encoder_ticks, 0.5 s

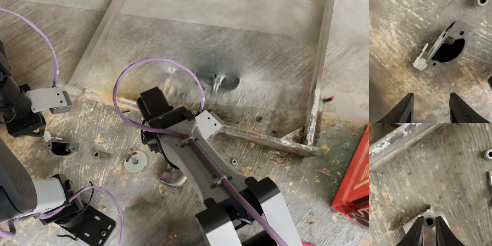R joints 57 114 79 -49 19 73, 261 67 73, 33 -9 -94, -30 -95 -1, 10. L joints 54 75 53 -68 0 87, 116 391 127, -2 -1 -100, -54 -84 2, 32. Camera 23 -50 796, 36 21 -91, 49 -87 0
2692,3348,2952,1494,2264,2879,10,2661,2905,2647,1272,2044,3035,32

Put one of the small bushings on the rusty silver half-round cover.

2780,3431,3060,1358,2291,3168,0,2661,2905,2647,1272,2044,3035,32
